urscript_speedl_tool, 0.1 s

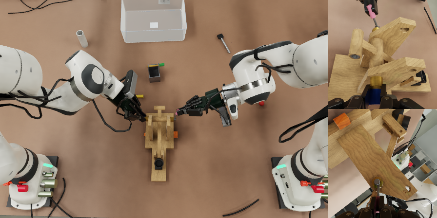R 54 968 439, -92 32 -21, -2 -59 -81, 9. L -95 990 424, 58 75 -31, -4 -36 -93, 20. Camera 1154, -1 91 42, 100 1 0

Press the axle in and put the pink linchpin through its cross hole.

speedl(in_tool([-0.003, -0.001, 0.004, 0.01, 0.19, -0.01]), a=5) # right
rq_move(255) # right
speedl(in_tool([0.000, -0.001, 0.000, -0.38, 0.01, -0.29]), a=5) # left
rq_move(255) # left
